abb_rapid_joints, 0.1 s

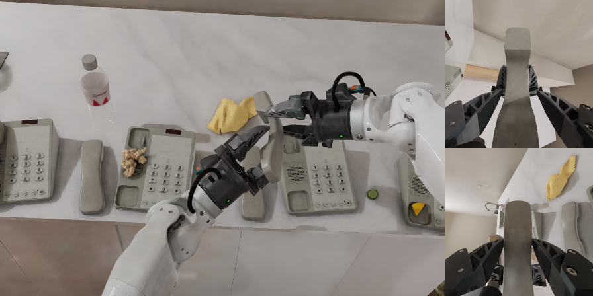R joints -19 -41 23 -67 145 53 -10, 589 -132 253, 36 81 -45, -1 -49 -87, 45. L joints 62 -89 -62 -63 -116 37 -22, 537 -124 254, 52 -74 43, 0 50 87, 61. Camera 24 16 862, 63 -5 -77, -3 -100 5
T_ROB_R: MoveAbsJ [-19.4,-41.1,22.7,-66.6,144.8,53.1,-10.0], vmax, fine, tool0;
T_ROB_R: g_MoveTo 45.3;
T_ROB_L: MoveAbsJ [61.9,-88.8,-61.6,-63.4,-115.8,37.5,-22.2], vmax, fine, tool0;
T_ROB_L: g_MoveTo 61.2;

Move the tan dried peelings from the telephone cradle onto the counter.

T_ROB_R: g_MoveTo 0.0;
T_ROB_L: MoveAbsJ [65.5,-85.7,-62.3,-66.8,-116.2,38.4,-22.5], vmax, fine, tool0;
T_ROB_L: g_MoveTo 62.9;
